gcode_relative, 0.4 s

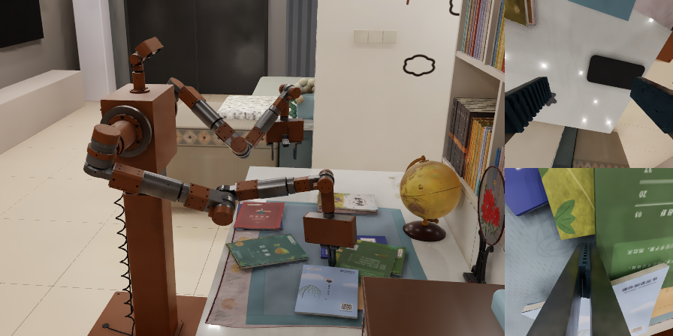R 668 -228 18, 12 -4 -99, 92 -36 12, 0. L 472 409 152, 0 1 -100, -97 -25 -1, 88. Base. Head 0 52. Camera 586 -1723 877, -11 93 -34, 99 12 0

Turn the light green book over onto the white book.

T1 G91 G1 X5.0 Y-1.8 Z-0.2
T2 G91 G1 X0.0 Y0.0 Z0.0 A0.0 B0.0 C0.0 S87.6
